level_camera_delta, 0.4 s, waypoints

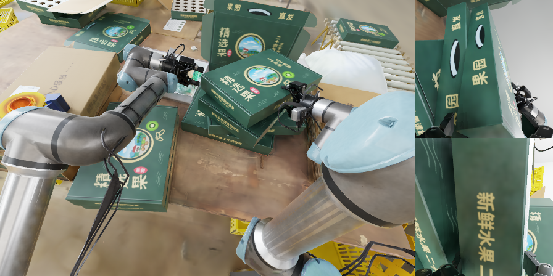R 356 516 597, -34 45 82, -25 -89 38, 78. L 16 523 692, 97 20 -15, 16 -96 -24, 87. Camera 767, 6 81 58, 100 -8 0

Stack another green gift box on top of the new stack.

R500500500502499500461 L529510496499500500501
